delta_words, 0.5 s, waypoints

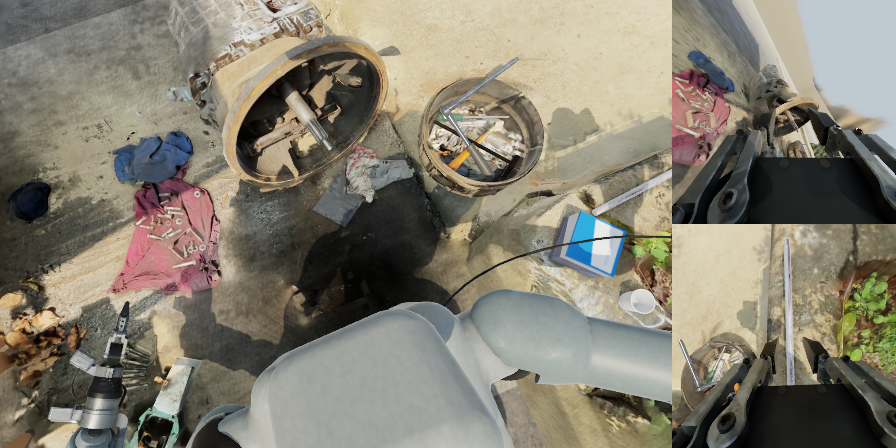R 761 854 287, 36 91 18, 45 0 -89, 35. L -470 943 -5, 12 6 99, 45 -89 0, 46. Camera 1343, 0 98 19, 100 0 0

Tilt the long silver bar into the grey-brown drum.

R right 34 down 86 away 15 tipaway 0 open 1 L right 0 open 1
